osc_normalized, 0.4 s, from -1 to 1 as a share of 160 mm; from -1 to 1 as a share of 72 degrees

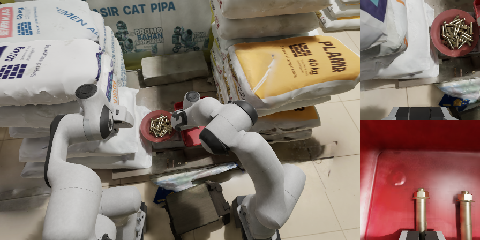R 550 -28 124, 18 3 -98, 22 -98 1, 5. L 302 322 473, 5 0 -100, -3 -100 0, 17. Camera -152 43 1302, 50 -1 -87, -5 -100 -2

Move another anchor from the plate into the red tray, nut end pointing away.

[-0.004, 0.003, -0.013, 0.004, -0.003, 0.001, 1.00, 0.000, 0.000, 0.000, 0.000, 0.000, 0.000, 0.54]
